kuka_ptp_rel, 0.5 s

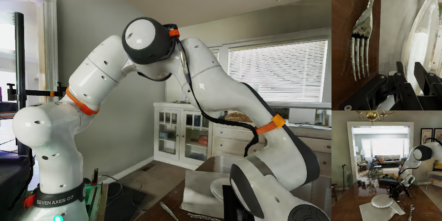R joints -14 40 -17 -111 79 106 -60, 582 -95 32, 35 78 -51, 21 46 86, 24. Camera 173 -535 410, 26 96 -8, 97 -26 2

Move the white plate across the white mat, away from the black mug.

PTP_REL {A1 -0.32, A2 -0.04, A3 0.17, A4 0.04, A5 0.10, A6 -0.55, A7 -0.25}
GRIP(0.0)
